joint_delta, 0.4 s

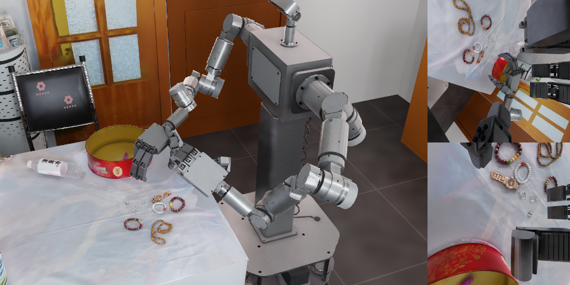R joints -64 95 -152 82 144 33 49, 517 -8 113, -1 10 -99, -99 -12 0, 105, tips -60 -37 150, -93 -155 147, -70 -177 144, -5 -90 64. L joints -148 -37 -143 -92 -69 -88 -20, 438 249 299, -23 -80 -55, 88 -42 24, 48, tips -57 82 129, -64 134 124, -43 163 129, -11 105 32. Torso joints 14. Base. Camera 818 1500 1271, -28 -78 -56, -94 33 0

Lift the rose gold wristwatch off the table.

R425600559415391443479505t500499500i500501500m500500500r500500500 L500500500500500500500503i500500500m500500500r500500500 B500500500
